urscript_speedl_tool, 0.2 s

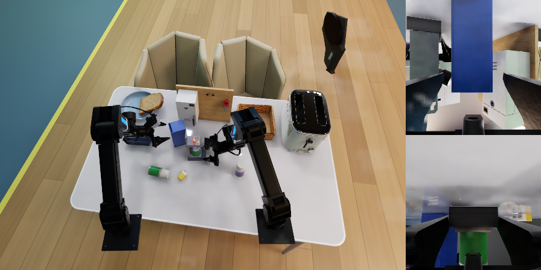R -23 1082 573, -82 57 2, -2 1 -100, 66. L -208 983 646, 86 43 28, -31 0 95, 83. Camera 1101, -2 84 53, 100 3 0

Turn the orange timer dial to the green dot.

speedl(in_tool([0.000, 0.000, 0.000, 0.00, 0.00, 0.00]), a=5) # right
rq_move(178) # right
speedl(in_tool([0.000, 0.002, -0.002, 0.00, 0.00, 0.00]), a=5) # left
rq_move(0) # left
